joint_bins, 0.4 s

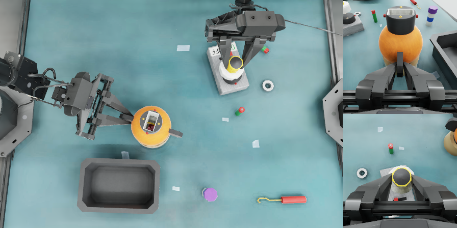R joints -36 20 9 32 84 -140, 111 -128 116, -68 0 -74, -5 100 4, 31. L joints 15 6 70 33 -56 -5, -14 130 71, -25 -88 -40, -96 28 -2, 10. Camera -151 35 781, 20 -2 -98, 0 -100 2

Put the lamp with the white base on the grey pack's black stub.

127 126 133 128 125 127 0 128 128 128 128 128 128 0
